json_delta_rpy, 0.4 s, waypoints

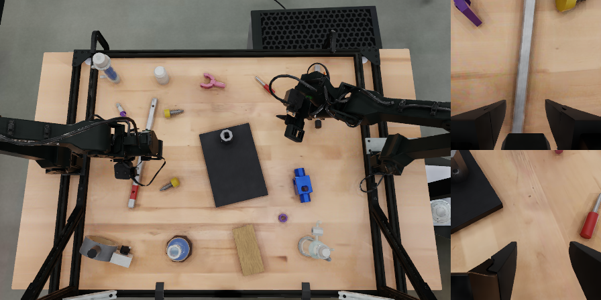R 147 -163 90, 24 58 -78, 95 -30 7, 40. L 33 253 66, 15 -8 -99, -6 -100 7, 43. Camera -160 -3 949, 21 1 -98, 0 -100 -1

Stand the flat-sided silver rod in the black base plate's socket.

{"right": {"position": {"x": 77.6, "y": 6.6, "z": -51.2}, "rotation": {"roll": 1.2, "pitch": 2.9, "yaw": -25.7}, "grip": 0.50}, "left": {"position": {"x": 3.9, "y": 1.5, "z": -17.9}, "rotation": {"roll": 4.2, "pitch": -1.1, "yaw": -5.6}}}
